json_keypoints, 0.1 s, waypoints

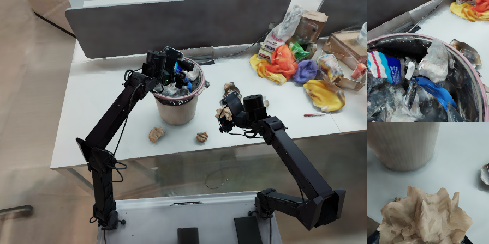R 324 -182 221, 63 37 -69, 51 -86 0, 61. L 472 7 324, 69 -47 -55, -56 -83 0, 52. Camera -158 13 957, 54 -2 -84, -7 -100 -1
{"right": {"points": [249.0, -226.7, 303.0, 303.5, -147.4, 220.8, 344.5, -216.8, 220.6]}, "left": {"points": [389.8, 63.0, 390.7, 451.8, -23.3, 324.2, 492.5, 36.4, 324.0]}}

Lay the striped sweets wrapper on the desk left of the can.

{"right": {"points": [249.0, -225.9, 303.9, 313.6, -164.3, 221.1, 333.9, -198.7, 221.1]}, "left": {"points": [410.2, 52.6, 389.6, 491.1, -17.1, 322.6, 516.9, 55.7, 322.6]}}
